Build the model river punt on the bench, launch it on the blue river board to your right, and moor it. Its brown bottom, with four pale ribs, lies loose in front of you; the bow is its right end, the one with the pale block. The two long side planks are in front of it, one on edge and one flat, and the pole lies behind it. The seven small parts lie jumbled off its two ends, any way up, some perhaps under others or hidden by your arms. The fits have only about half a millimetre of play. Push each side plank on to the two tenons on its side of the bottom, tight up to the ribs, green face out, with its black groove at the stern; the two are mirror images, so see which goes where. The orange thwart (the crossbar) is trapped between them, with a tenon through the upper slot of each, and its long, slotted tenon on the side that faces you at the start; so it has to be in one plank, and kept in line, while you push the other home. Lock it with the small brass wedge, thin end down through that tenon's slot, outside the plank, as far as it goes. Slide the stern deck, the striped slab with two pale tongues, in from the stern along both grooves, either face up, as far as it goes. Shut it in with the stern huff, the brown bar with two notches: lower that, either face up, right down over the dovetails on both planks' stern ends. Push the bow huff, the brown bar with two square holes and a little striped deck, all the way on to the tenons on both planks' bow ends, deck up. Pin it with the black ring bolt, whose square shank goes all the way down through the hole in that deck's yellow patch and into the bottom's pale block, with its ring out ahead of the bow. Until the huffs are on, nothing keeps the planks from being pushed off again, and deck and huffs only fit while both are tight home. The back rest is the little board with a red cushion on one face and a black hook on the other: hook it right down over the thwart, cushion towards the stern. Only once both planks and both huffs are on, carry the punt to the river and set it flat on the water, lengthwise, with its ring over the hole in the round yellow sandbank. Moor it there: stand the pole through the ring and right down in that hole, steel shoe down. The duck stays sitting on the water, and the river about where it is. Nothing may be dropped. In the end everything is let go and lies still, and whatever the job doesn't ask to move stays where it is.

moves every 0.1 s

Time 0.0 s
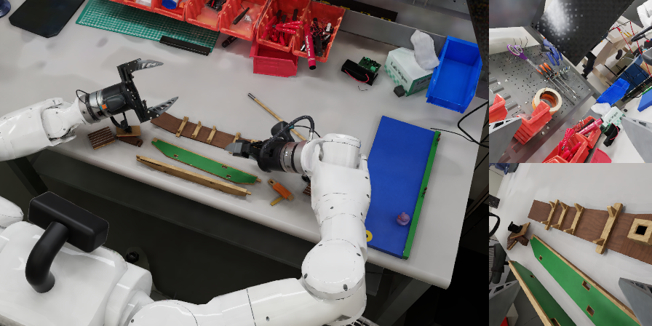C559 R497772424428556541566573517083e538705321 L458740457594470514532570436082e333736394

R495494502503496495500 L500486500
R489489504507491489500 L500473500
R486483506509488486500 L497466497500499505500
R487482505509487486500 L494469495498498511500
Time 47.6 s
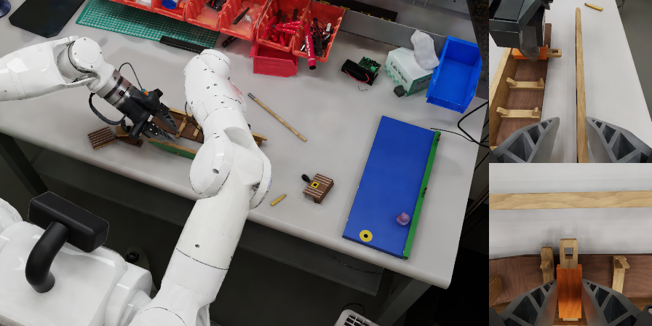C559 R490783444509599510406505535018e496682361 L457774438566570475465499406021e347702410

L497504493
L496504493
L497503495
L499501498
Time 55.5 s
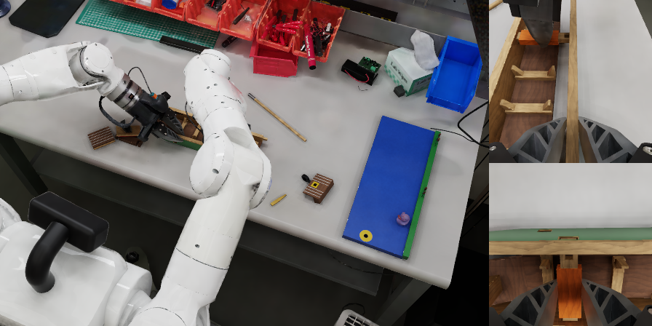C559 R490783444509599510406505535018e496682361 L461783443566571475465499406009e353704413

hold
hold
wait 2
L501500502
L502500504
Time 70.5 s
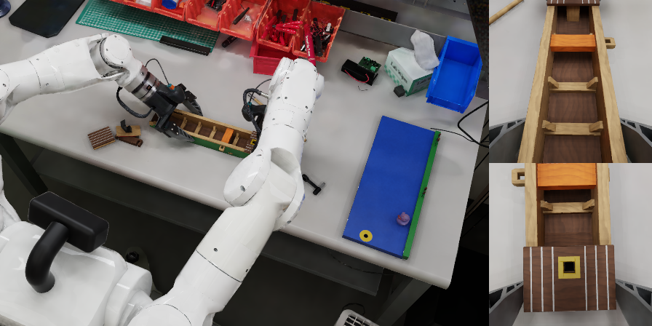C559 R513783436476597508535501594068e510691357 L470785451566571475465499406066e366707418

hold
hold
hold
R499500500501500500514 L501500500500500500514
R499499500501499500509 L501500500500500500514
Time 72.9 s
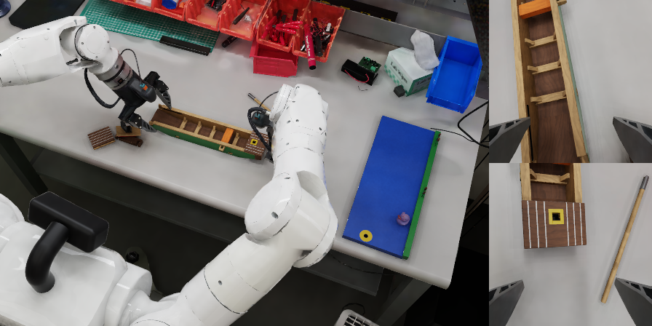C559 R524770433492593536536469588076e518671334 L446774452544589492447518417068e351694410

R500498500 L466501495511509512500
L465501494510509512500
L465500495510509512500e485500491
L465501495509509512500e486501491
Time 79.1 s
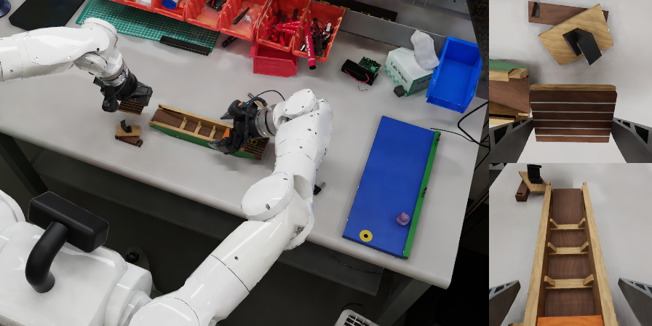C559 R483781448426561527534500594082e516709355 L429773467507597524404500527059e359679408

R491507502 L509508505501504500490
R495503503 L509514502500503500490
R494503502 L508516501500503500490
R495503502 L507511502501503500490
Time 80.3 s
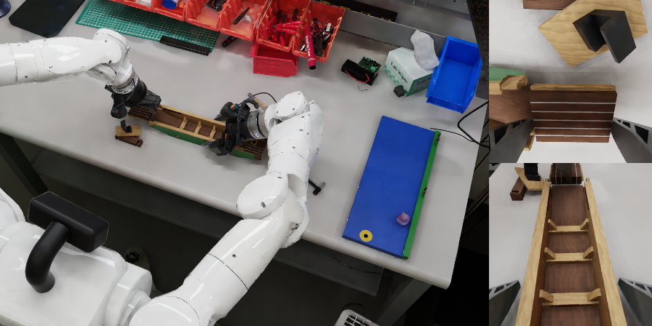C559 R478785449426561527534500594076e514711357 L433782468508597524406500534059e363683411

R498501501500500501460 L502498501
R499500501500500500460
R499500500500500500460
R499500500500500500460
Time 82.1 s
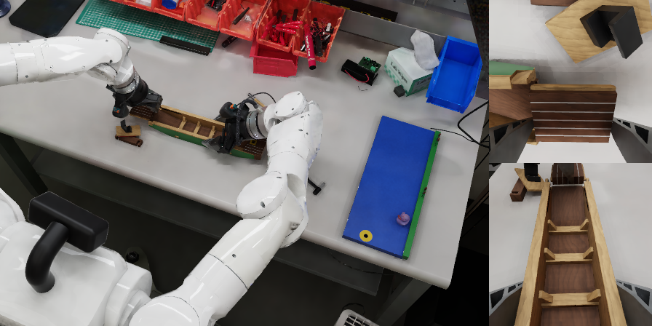C559 R478785449425561527534500594066e514711357 L434782468509597524406500534059e363682411

L503501497
L503501497
L503501498
L502501498
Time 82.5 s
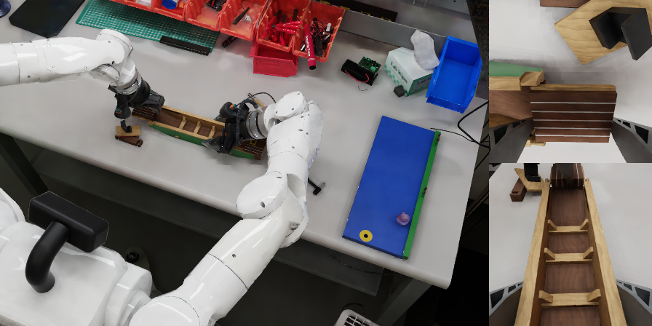C559 R478785449425561527534500594066e514711357 L436782468509597524406500534059e364682411

L502501499
hold
L501501499
hold
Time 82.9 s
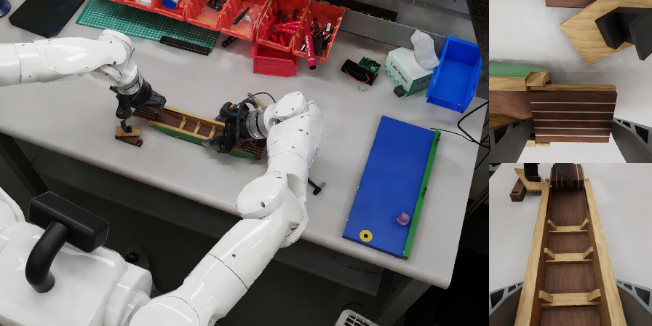C559 R478785449425561527534500594066e514711357 L437782467509597524406500534059e365682411

L500501499
L500501499
L501501499
hold
L501501499
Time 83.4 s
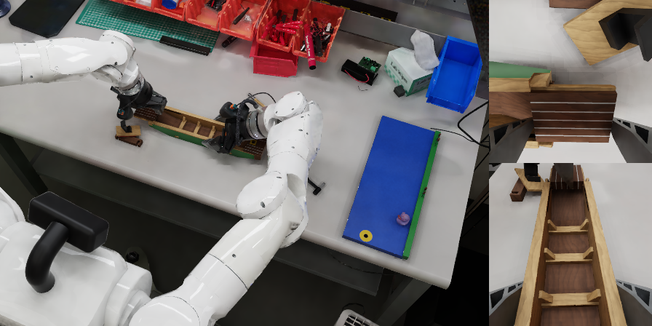C559 R478785449425561527534500594066e514711357 L437782467509597524406500534059e365682412

hold
L501500499
L502500499
L504500499
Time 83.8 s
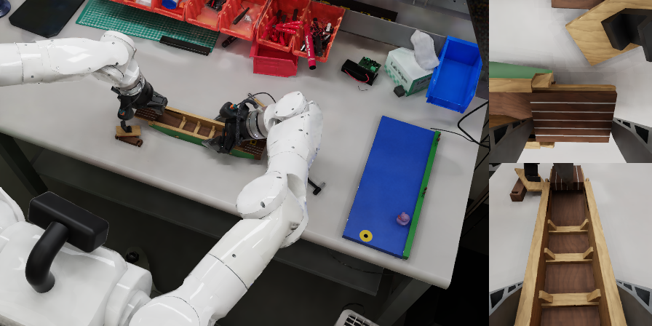C559 R478785449425561527534500594066e514711357 L438782467509597524406500534059e366682412

L505500498
L505500498
L503500499
hold
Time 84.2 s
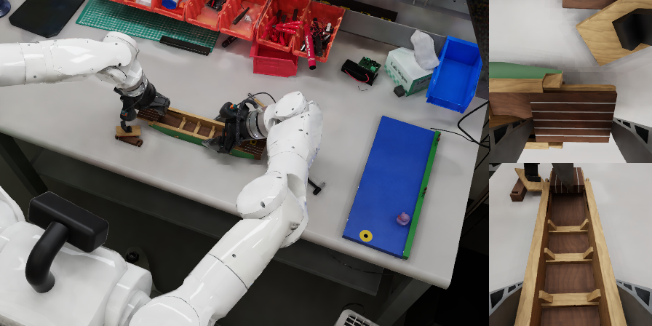C559 R478785449425561527534500594066e514711357 L439782466509597524406500534059e367682412

hold
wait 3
L502500499
L505500498
L508500497
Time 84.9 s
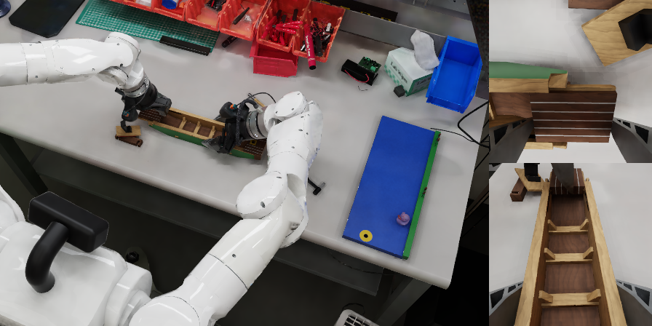C559 R478785449425561527534500594066e514711357 L440782466509597524406500534059e368681412

L509500497
L512500495500500501514
L515500495
L511500496
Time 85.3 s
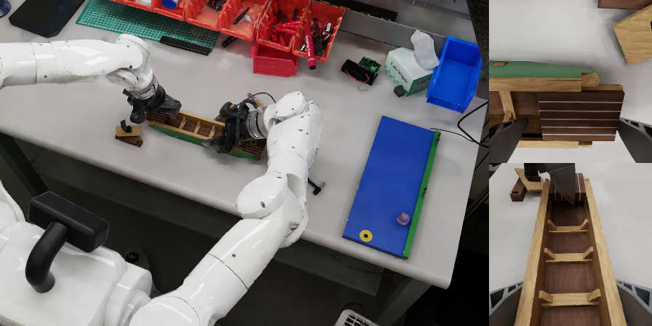C559 R478785449425561527534500594066e514711357 L445782464508597524406500534071e372681413

L507501497500500500492
L507501497500500500491
L508501496500501500494
L507501497
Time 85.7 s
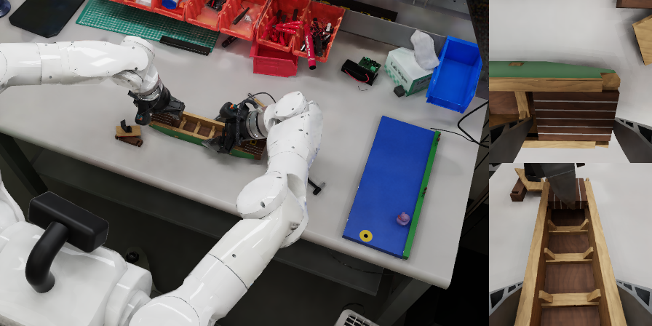C559 R478785449425561527534500594066e514711357 L449782463509597524406500534063e375681413

L506501498
L506501498
L503501499
L502501498
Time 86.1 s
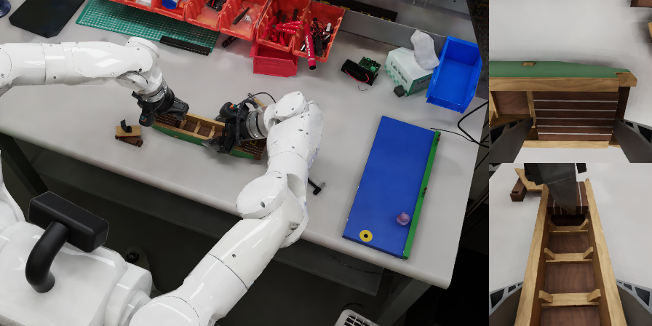C559 R478785449425561527534500594066e514711357 L451782462509597524406500534063e377681413

L502501498
L502501499
hold
hold
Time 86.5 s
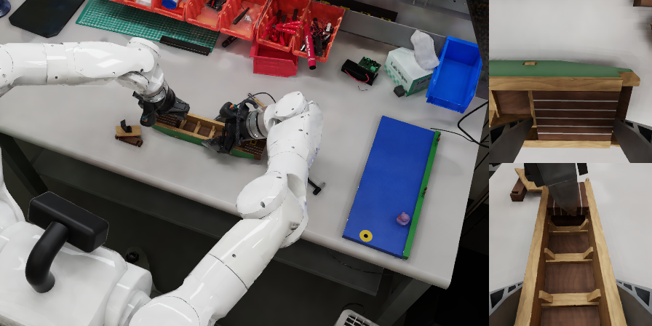C559 R478785449425561527534500594066e514711357 L452782462508597525406499534063e377680413

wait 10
L496491496499503500500
L491481493498506499500
L484481495496511498500
L477489498495515497500
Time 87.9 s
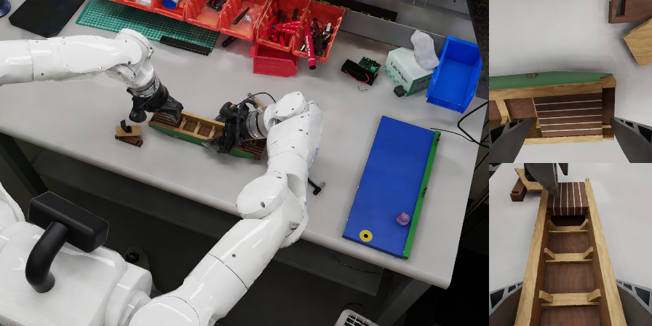C559 R478785449425561527534500594066e514711357 L448777459513598518412504547063e370680412

L474494499495516496473
L475495499495516496473
L476496499496516496485
L475497501496516495500
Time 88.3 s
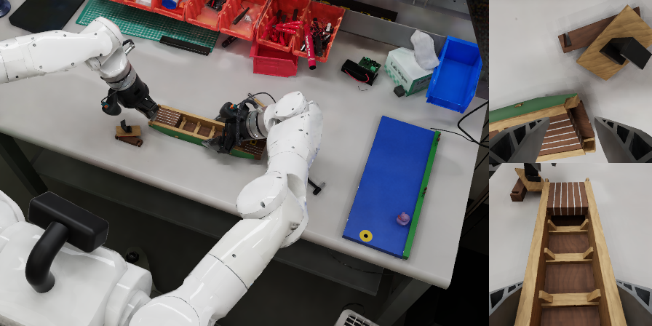C559 R478785449425561527534500594066e514711357 L439776456522597506426513566037e357685410

L476496500496516494500
L468497501497518495500e494476486
L461499500496519495500e485493489
L461499498496520494500e484501492
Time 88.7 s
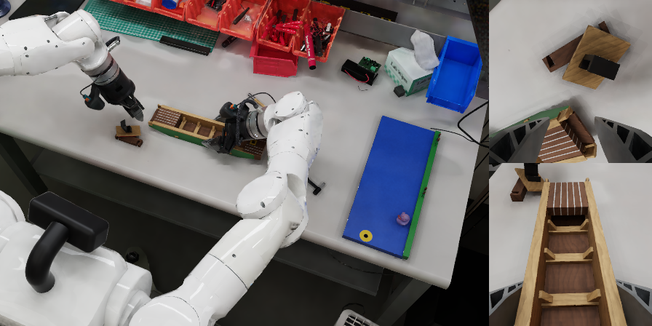C559 R478785449425561527534500594066e514711357 L433774456530595497442521579037e355680407

L472499500497513496500
L475500500498511496500
L480499502499511495500
L482500503499509496500e503492497
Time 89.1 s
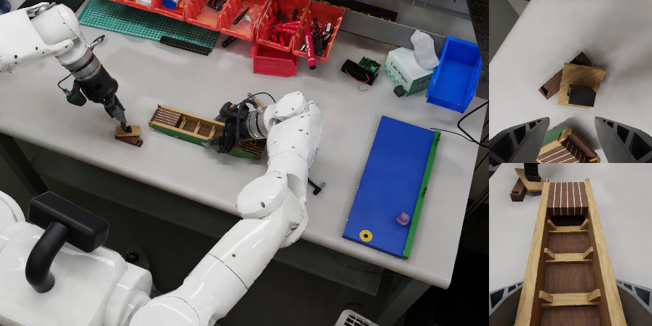C559 R478785449425561527534500594066e514711357 L424774454536592485462529588037e351680405

L489500504500504498500e507489497
L488500504501503499500
L489500502501505498500
L489500503501505498500
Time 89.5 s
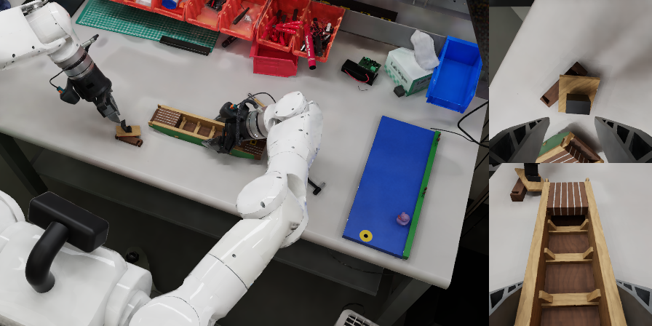C559 R478785449425561527534500594066e514711357 L421773454538591482470531590037e353679405

L490500503500504497500
L490501503500504497500
L489501503500504498500
L493501503
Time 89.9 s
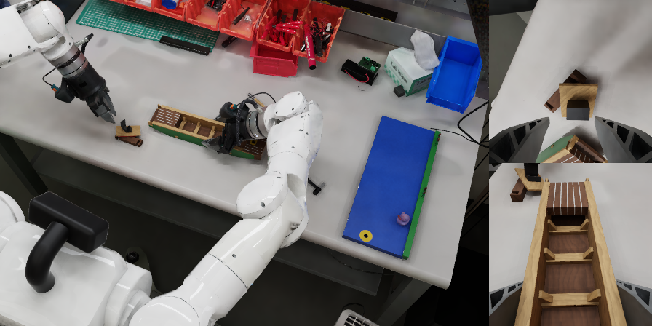C559 R478785449425561527534500594066e514711357 L418773453540589478477533592037e352680405

L495501504
L497501504
L497501504
L498501503
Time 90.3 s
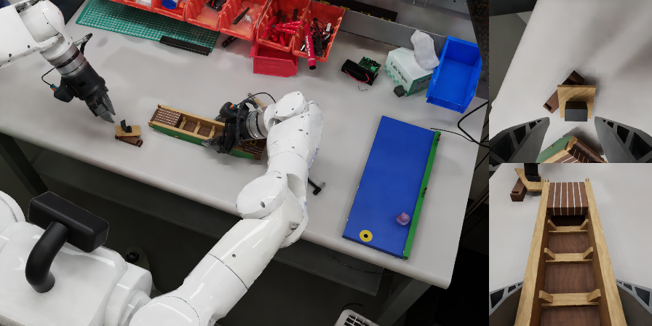C559 R478785449425561527534500594066e514711357 L418773453540589478477533592037e352680405

L498501503
L498501503
L499501502
hold
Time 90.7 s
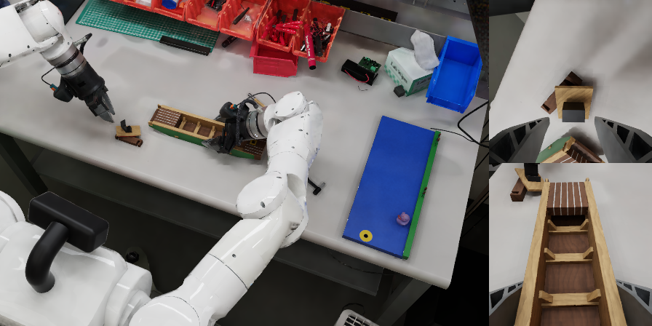C559 R478785449425561527534500594066e514711357 L417773454540589479477532592037e352680405

hold
hold
L503507499
L505513497
L507512494
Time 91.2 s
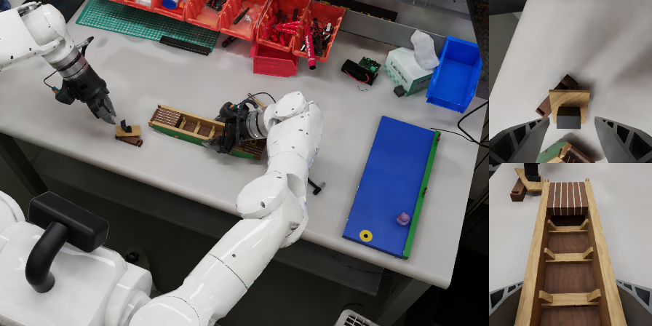C559 R478785449425561527534500594066e514711357 L418777454540589479476532592037e352681406

L507509495
L506508496
L505508496
L506506496
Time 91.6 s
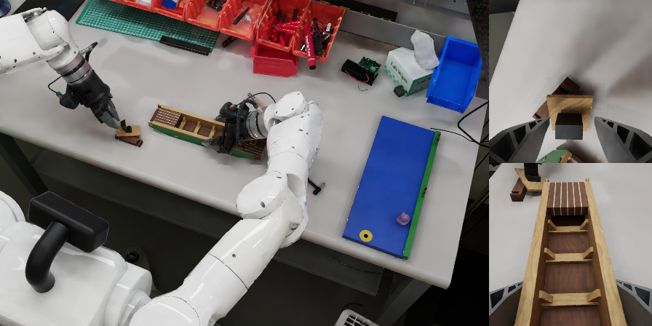C559 R478785449425561527534500594066e514711357 L419780453540589479476532592037e353682407

L505506497
L505505497
L505505497
L504503497
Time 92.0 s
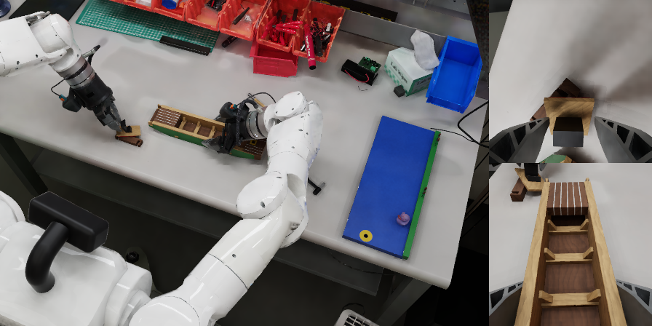C559 R478785449425561527534500594066e514711357 L420782453540589479476532592037e353683407

L503501497
L503500498
L502500498
L502500498500501499463
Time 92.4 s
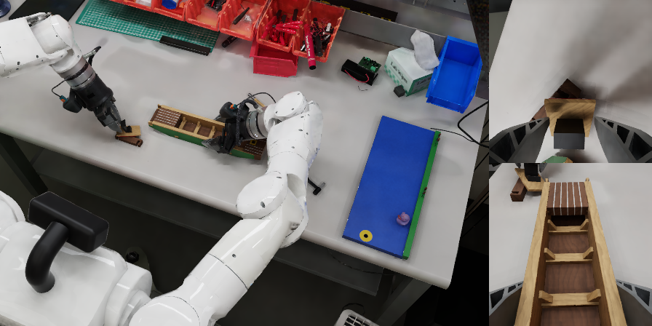C559 R478785449425561527534500594066e514711357 L421783452540589479477532592030e353683407

L502499498500501499463
L501499499500500500477
L501500499500500500477
L501500500500500500477
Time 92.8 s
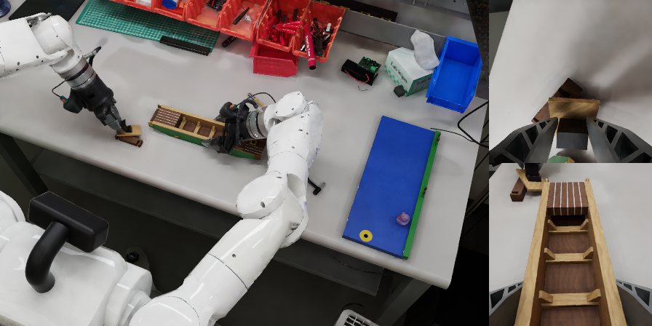C559 R478785449425561527534500594066e514711357 L421783452540589479477532592024e353683407

hold
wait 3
R500500500500500500514
R500500500500500500514
R500500500500500500512
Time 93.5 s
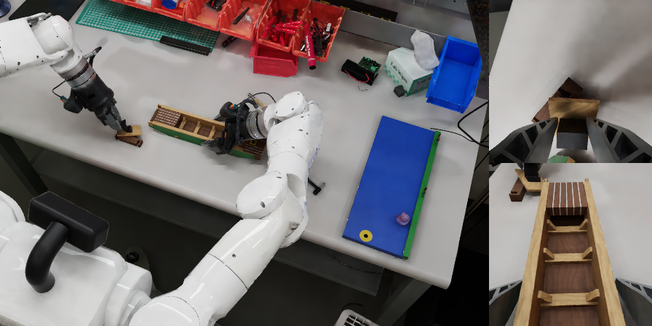C559 R478785449425561527535500594077e514711357 L421783452540589479477532592024e353683407

hold
hold
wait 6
R500487500502499500500
R501474500503499499500
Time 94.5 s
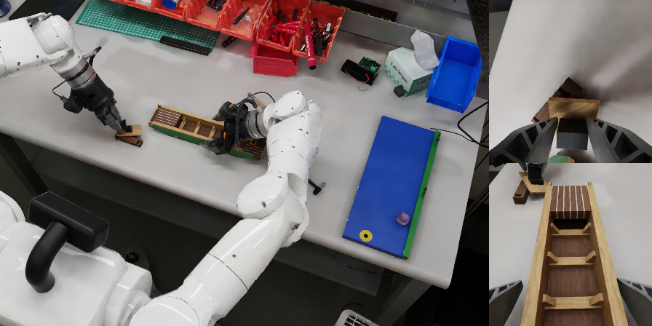C559 R477783449425561527533500594078e515709356 L421783452540589479477532592024e353683407

R503471502510497496500
R503476502515494493500
R502484499516493493500
R502486500516493493500
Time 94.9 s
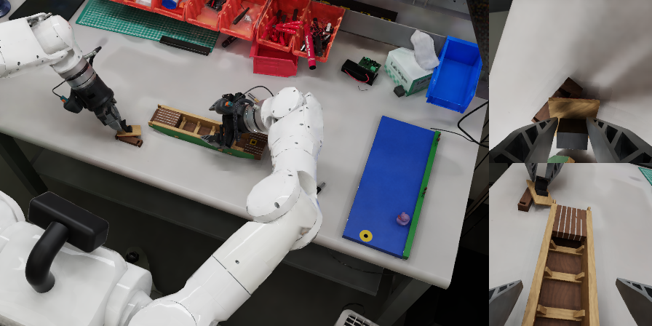C559 R477774450428561533524478594078e519700352 L421783452540589479477532592024e353683407

R502490499515493492474
R502490500515493492474
R502490500515493492485 L500493500
R502491499515493491500 L500485500
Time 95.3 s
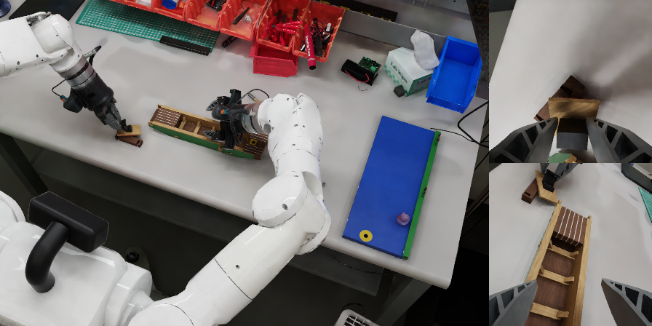C559 R478771450431561538512458590053e521694348 L421782452541589479477532592024e353683407

R500492499515493491500 L503480502501494501490
R499492499515493491500 L506479502500488502490
R499493498515493491500 L510484500499485501490
R498492498514493491500 L511489501499483500490
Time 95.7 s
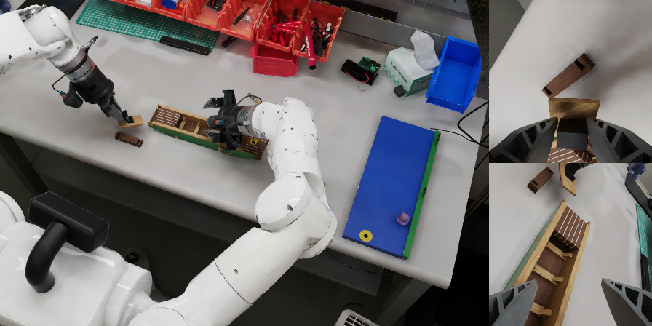C559 R477769450435561545496438579053e522688344 L424774453542590485463532587024e350680404

R497493498514493490500 L512492501499482500490
R497492498514493490500 L513492501498482500490e500487492
R497493497514493490500 L513492500498482500490e506481492
R497493498514493489500 L509495501498482501490
